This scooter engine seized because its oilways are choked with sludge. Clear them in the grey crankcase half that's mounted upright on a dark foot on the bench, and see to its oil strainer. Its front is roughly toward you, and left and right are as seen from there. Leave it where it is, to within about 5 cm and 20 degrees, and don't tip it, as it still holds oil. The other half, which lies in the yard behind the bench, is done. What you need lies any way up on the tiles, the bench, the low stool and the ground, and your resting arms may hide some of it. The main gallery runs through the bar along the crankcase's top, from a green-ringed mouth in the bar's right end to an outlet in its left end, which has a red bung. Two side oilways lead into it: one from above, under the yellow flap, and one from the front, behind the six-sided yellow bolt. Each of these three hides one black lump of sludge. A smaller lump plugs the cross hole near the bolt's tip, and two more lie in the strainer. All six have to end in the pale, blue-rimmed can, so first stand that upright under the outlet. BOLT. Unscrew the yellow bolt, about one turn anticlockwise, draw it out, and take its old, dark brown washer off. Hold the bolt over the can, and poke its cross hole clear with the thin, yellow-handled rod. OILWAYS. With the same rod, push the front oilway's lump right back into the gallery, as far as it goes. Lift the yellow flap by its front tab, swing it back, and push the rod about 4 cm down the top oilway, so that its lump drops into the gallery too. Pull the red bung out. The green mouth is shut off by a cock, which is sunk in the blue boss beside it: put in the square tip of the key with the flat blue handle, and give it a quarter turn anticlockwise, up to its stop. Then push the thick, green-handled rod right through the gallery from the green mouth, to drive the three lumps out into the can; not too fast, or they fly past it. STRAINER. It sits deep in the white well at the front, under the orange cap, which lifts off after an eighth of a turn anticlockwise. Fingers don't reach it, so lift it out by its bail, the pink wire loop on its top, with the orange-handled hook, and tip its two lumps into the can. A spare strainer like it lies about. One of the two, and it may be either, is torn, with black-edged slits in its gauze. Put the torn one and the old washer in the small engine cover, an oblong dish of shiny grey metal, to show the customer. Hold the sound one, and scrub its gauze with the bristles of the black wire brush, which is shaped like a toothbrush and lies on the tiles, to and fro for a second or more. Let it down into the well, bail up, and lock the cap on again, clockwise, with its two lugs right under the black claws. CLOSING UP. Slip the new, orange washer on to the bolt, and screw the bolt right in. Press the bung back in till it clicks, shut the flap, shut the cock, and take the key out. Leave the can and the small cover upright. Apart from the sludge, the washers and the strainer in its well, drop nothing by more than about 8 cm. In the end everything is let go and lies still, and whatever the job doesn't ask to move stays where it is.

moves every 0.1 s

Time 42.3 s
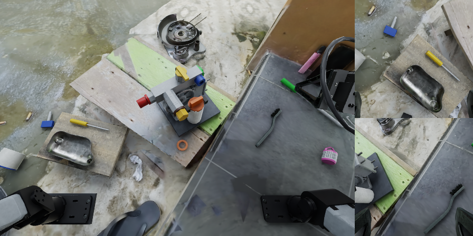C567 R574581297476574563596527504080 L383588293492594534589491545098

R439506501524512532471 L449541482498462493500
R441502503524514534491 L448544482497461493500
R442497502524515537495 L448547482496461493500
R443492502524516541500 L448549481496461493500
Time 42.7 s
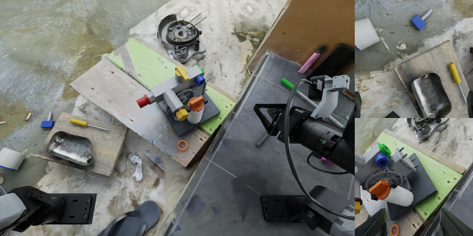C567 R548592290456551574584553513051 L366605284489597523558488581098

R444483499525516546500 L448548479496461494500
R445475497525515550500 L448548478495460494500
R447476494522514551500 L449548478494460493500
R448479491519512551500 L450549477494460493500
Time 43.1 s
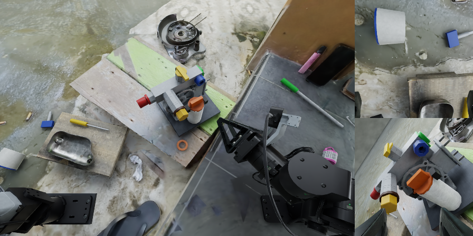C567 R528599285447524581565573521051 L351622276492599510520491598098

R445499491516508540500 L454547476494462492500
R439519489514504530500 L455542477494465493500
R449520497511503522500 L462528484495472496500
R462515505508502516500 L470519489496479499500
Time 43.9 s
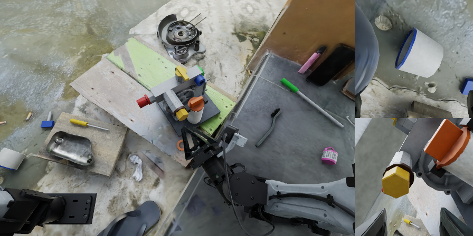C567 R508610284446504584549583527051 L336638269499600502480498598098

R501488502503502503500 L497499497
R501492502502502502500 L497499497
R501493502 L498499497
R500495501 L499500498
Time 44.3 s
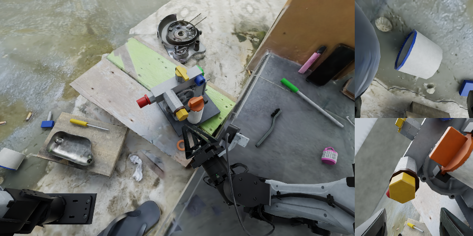C567 R508608284447501585547584528051 L336637269499600502478498597098

R500497501 L500501498
L500501498
L500501498
hold
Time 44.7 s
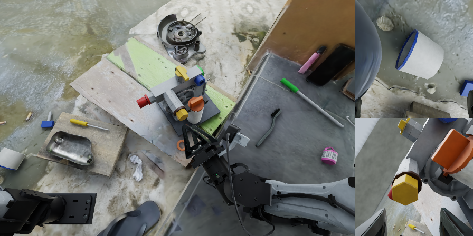C567 R508607285447500585547584529051 L336638268499600501477499597098

hold
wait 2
R496501504499499500500 L503502501498506497487
R493501508498499501500 L506503502496512493487
R489502513498498502500 L506505509495522489493
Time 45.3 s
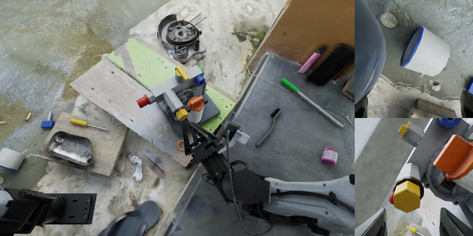C567 R508606286449499586546584528051 L337638267503600498479502598086

R487505515497498502500 L504506516495531486500
R487509514496498501500 L494511525496537488500
R487513512496497500500 L484514531499541492500
R490514506496497498500 L477527525503535499500
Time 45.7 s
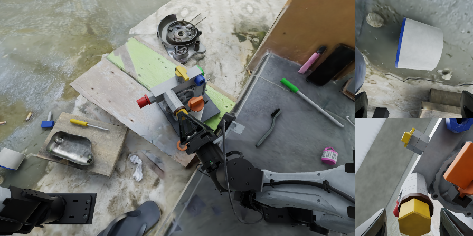C567 R505604292450497587542587527051 L335642274516598489512509599086

R493515502496497497500 L492534512501526498500
R495514498497497497500 L508538500500516497500
R496513498497497497500 L514541496500509497500
R496512498497498498500 L517538494500505497500
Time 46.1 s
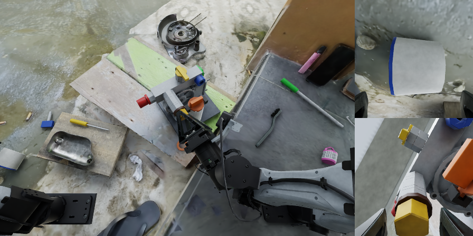C567 R504605292449498586542587527051 L335653274516598486528509596086

R497512498497498498500 L515535495500503497500
R497511499498498498500 L513529494500502497500
R498507499 L513526492499501497500
R499504499 L510516495
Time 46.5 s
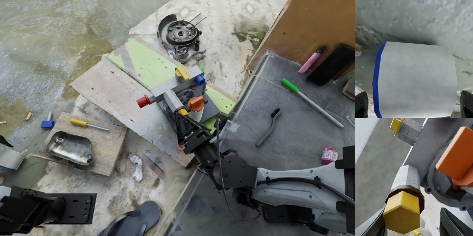C567 R503607292447501585543587526051 L337662272517597486529509595085

L507508498
L506504499
L508503499
L509503498
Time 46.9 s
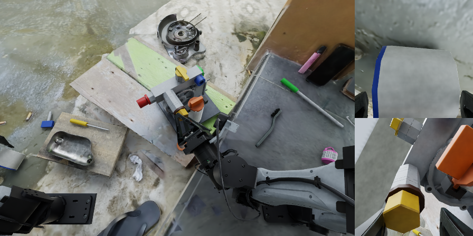C567 R503607292447501585543587526051 L337663272516598486529509595085

L509503498500501497500
L508502499
L506501499
L505500500
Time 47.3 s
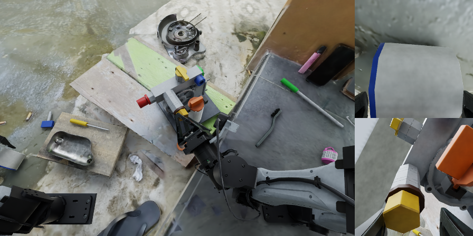C567 R503607292447501585543587526051 L338663272517597486530509595085

L504500500
L503500501
L502499501
L502499501
L502499500
hold
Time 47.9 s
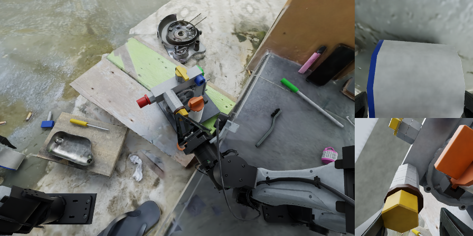C567 R503608292447501585543587526051 L339663272518597486530508595085

hold
hold
hold
hold
R499497501 L500500501500500500467
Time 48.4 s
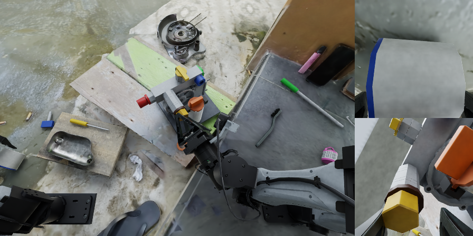C567 R503607292447501585543587526051 L339663271519597485530508595078

R498495502499501500500 L500500501500500500467
R497493502 L499500501500500500482
R496490502499501501500 L498500500499499501491
R496487502 L498500500499499501491
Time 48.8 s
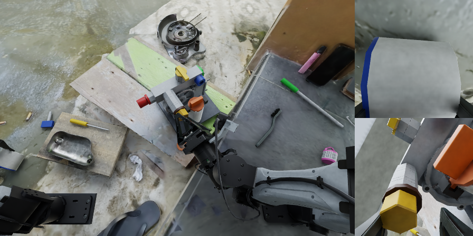C567 R503608292447502585545586525051 L339663272519597486530508595062

R497488502500501503500 L499500500499500501491
R497490501
R498491501
R498491501
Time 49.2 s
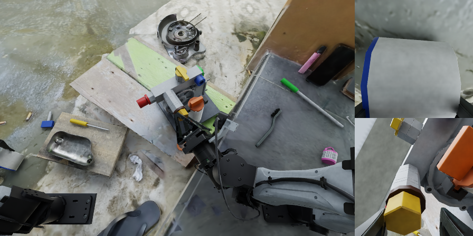C567 R503607292447502585544586525051 L339663272519597486530508595062

R498491501
R498492501
R499495501
hold
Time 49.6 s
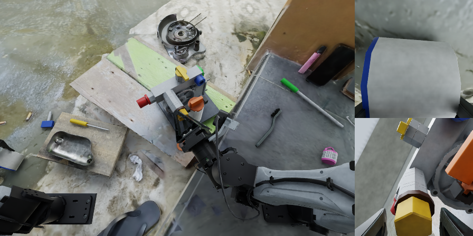C567 R502605293448501585542587525051 L339663272519597486530508595062

hold
hold
hold
hold
L498500499
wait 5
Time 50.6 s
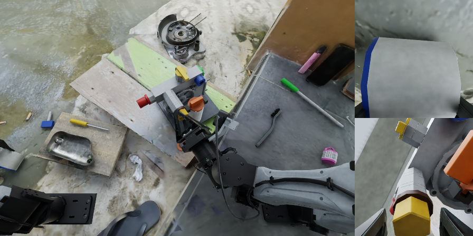C567 R503605293448501586543587524051 L339663272519597485530508595062

R500499499500500500460 L501494502500504499490
R500499500500500500460 L503487504499508498490
R500499500500500500469 L500486510500520498490
R500499500500500500473 L498487518501531497490
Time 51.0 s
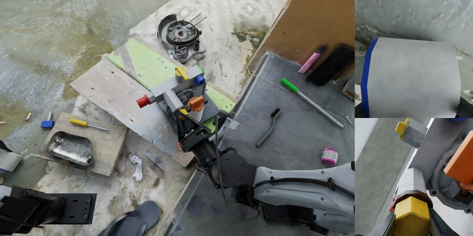C567 R503605293448502586543587524028 L337661272515597480539513591062

R499499500500500500473 L496489523503538496490
R500499500500500501473 L496492523503540496490
L497495520502541495490
L498497519502541495490
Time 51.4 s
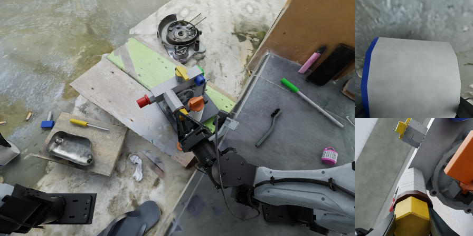C567 R503605293448502586543587524028 L334660278507597476570513570062

L497499520502541495490
L497500521502540496490
L496503521503537496490
L497506520504533497490
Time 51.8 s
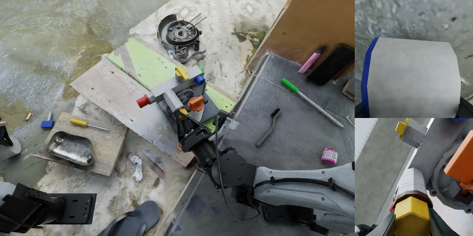C567 R503605293448502586543587524028 L334661282501596472591511540062

L497507517504523497490
L498507513504514498490
L501505510504508497490
L501502509504505498490
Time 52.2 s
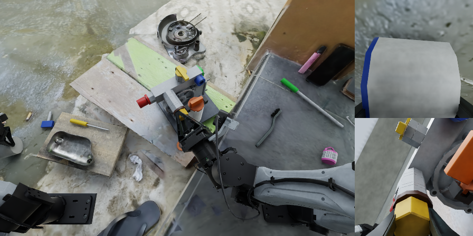C567 R503605293448502586543587524028 L333663283498596472596510527062

L502500510505503498490
L502500509505502498490
L502500509505502498490
L502500509505502498490
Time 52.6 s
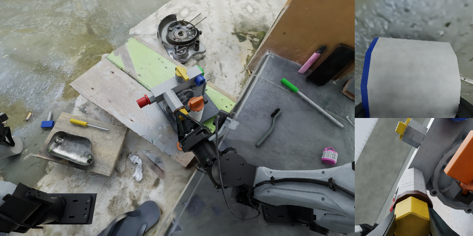C567 R503605293448502586543587524028 L333663283498596472596510526062

L502500509505502498490
L502499508504501499490
L502499508504500499490
L502499507504500499490
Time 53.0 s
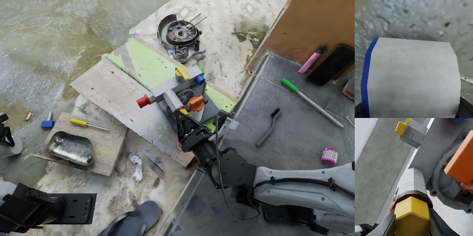C567 R503605293448502586543587524028 L332663283498596472596510525062

L502499507504500499490
L502499507504499499490
L501499507503499499490
L501499505
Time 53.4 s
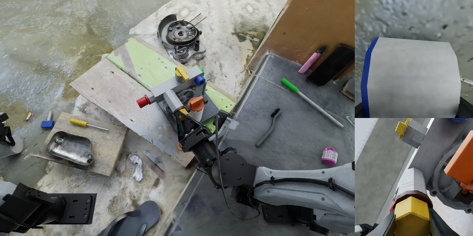C567 R503605293448502586543587524028 L333663284498597474596508525062

L501499505
L501499502
L500499502
hold
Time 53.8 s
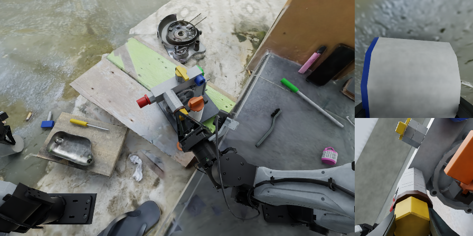C567 R503605293448502586543587524028 L333663285499597475596508526062

R500500500513500478490 L500499501500500500538
R500500499526500456490 L500500499500501501538
R500500499536500438490 L498499495498501501524
R500499499542500429490 L497498491496500502500
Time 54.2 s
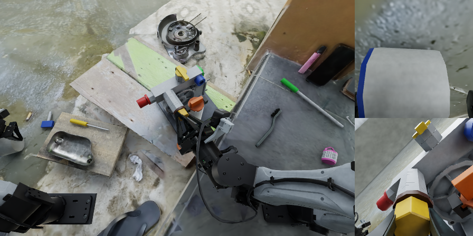C567 R503605293449502586570559541028 L334663288500598480597506525098

R501499499544500424490 L497498489495500502500
R501499499546500422490 L498498490496500501500
R500499499546500421490 L499498491496500501500
R500499499547500420490 L500499493497500500500
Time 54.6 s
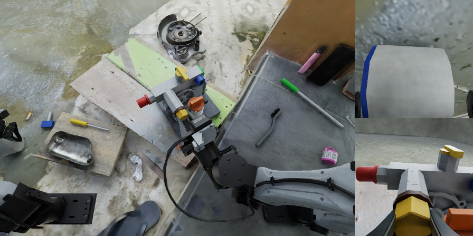C567 R503605293449502586584478550028 L333663287498597478597507525098

R500499499547500420490 L501499494
R500499498547500420490 L501499496
R499499498547500420490 L501500497
R499499498546500420490 L501500498
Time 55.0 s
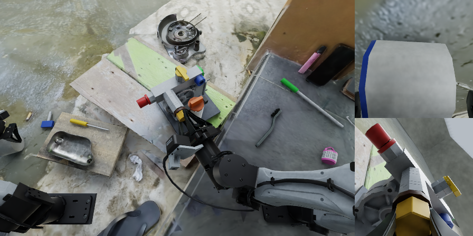C567 R503605293449501586539411524028 L333663286499597476597507524098

R499499498546500420490
R499500498546499420490
R499500498534499440490
R499500498521499462490
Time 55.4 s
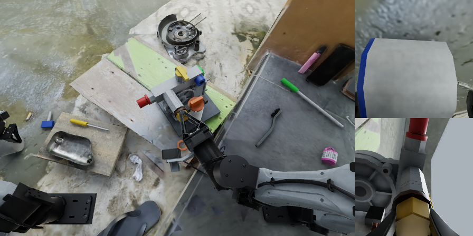C567 R504605292449500586476404486028 L333663285499597476597507525098

R498500499511499479490
R499501499505499488490
R498501499503499493490
R498501499501499495490
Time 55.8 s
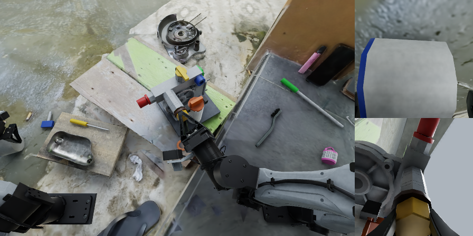C567 R504605292449500586465409480028 L333663285499597476597507525098

R498501499501499496490
R498501499500499497490
hold
hold
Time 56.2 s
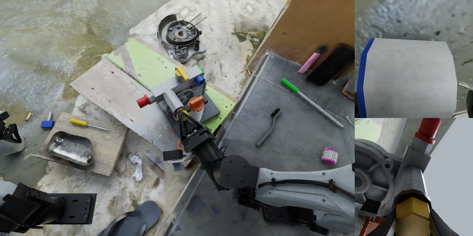C567 R504605292449501586463410479028 L333663285499597476597507525098

hold
hold
hold
hold
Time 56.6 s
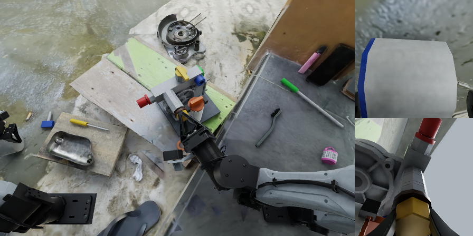C567 R504605292449501586462410479028 L333663285499597476597507525098

R499501500500500500528 L503493500499499499500
R499501500500500500528 L506486499498499498500
R499501499488500519525 L506471503499493498500
R500502499477500538500 L504459508500487498500
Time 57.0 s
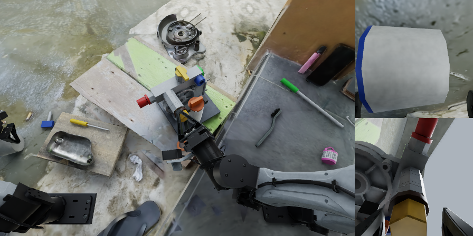C567 R503605292449501586470406483055 L335659284501597474596506527098

R501503499467499554500 L498466510503474500500
R501502499463499563500 L495480509504463500500
R501502500460500567500 L498494502504455498500
R501502500459500570500 L497502498503451496500
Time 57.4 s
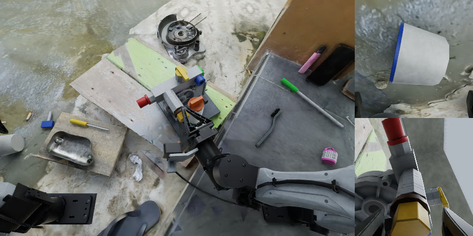C567 R503605292449501586517402512055 L331650288504598480586507551098

R501502500458500571500 L497508498503450495500
R501502500458500571500 L498512500502451494500
R501502500458500571500 L499514501502451493500
R501502500458500571500 L498514501503451493500
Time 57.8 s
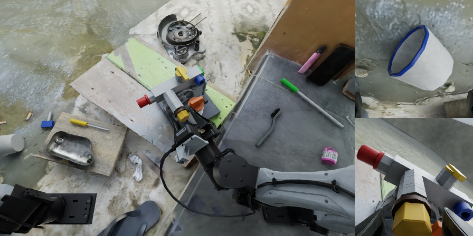C567 R503604292449501586576453546055 L328649286514599490548502588098

R501502500457500572500 L496513501503451494500
R501502500457500572500 L495513501503451495500
R501502500458500572500 L494513501502453495500
R502502500458500571500 L494513502503455495500
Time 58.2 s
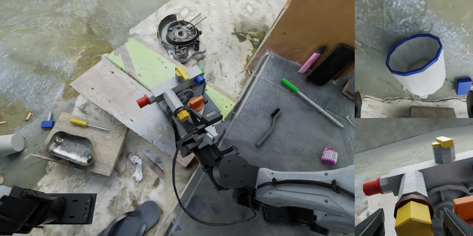C567 R503604292449501586582530549055 L326649284518598501503498600098

R501502500458500571500 L496513501502464496500
R501502500458500571500 L498513501501473496500
R501502500469500551500 L500511503500483497500
R501502500481500532500 L500509505501490498500
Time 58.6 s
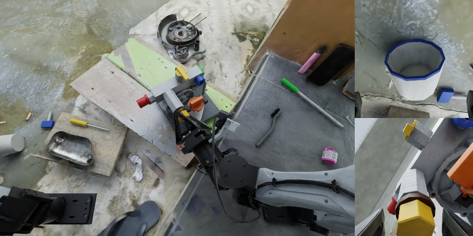C567 R503604292449501586549582528055 L325650284519598507479497598098

R501502500490500516500 L501509504500494498500
R501502500495500508500 L501509503500496498500
R502502500498500504500 L501509502
R502502500 L501509502
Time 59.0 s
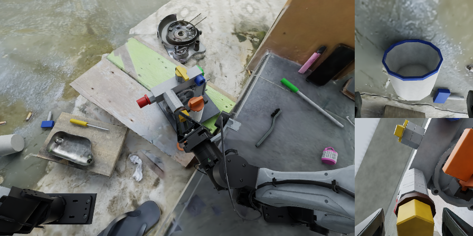C567 R503604292449501586537590521055 L325650284519598508475497597098

R502502500 L501509502
R502502500 L502509501
R501504500 L502508500
R502504500 L501506500
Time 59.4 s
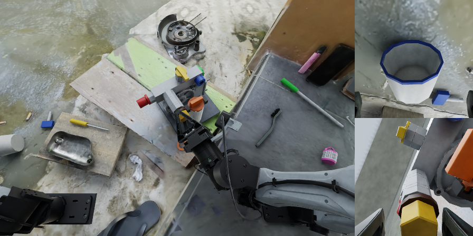C567 R503604292449500586535591521055 L325652284520598508474497596098

R502504500 L501502500
R501505500
R501504500
R500503500
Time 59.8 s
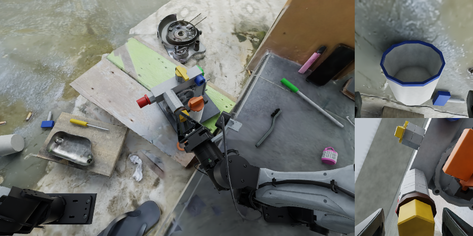C567 R503604292449500586536591521055 L325652284520598508474498596098

R500502500
hold
hold
hold
hold
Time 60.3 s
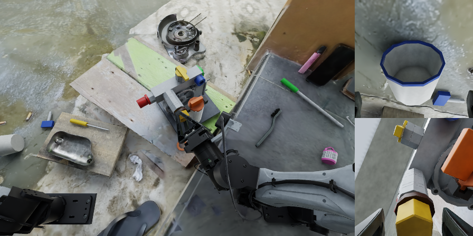C567 R503605292449501586537591521055 L325652284520598508474498596098

R500500500500500499460 L498508502500501502500
R500500500500500499460 L497516503
R500501500499500500464 L500525503
R500500500499500500473 L504530501498501500500
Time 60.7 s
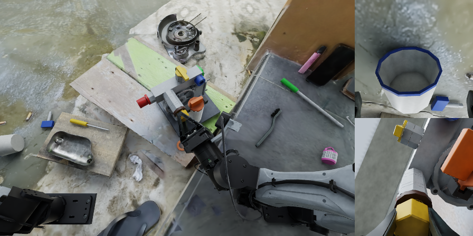C567 R503605292449501586537590521028 L324654285518598509474496596098

R500500500499500500473 L508530500
R500500500499500500473 L506525501
L505520502
L503517501
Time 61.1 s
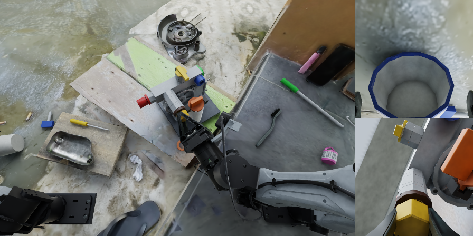C567 R503605292448501586537590521028 L326662285519598508474497597098

L504515500498500500500
L505515499
L506515499
L506512499
